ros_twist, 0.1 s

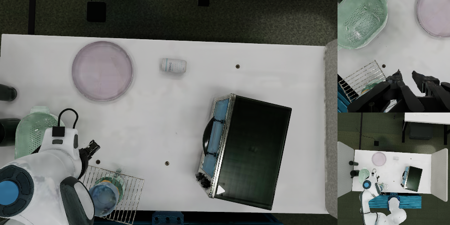R 395 264 236, 2 5 -100, 71 -71 -2, 25. Camera 504 28 935, 4 -2 -100, 2 -100 3

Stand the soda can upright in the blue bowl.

twist: {linear: {x: 0.215, y: -0.041, z: -0.023}, angular: {x: 0.00, y: 0.02, z: -1.19}}
gripper: {position: 0.026}
